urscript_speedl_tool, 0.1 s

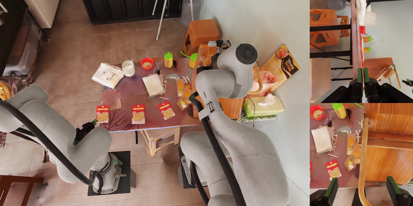R 256 692 545, -4 87 49, 100 0 8, 86. L -434 1095 449, 62 1 79, 0 -100 0, 2. Camera 1103, -2 88 47, 100 2 0

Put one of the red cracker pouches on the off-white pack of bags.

speedl(in_tool([0.000, 0.000, 0.000, 0.00, 0.00, 0.00]), a=5) # right
rq_move(0) # right
speedl(in_tool([0.000, 0.000, 0.000, 0.00, 0.00, 0.00]), a=5) # left
rq_move(255) # left
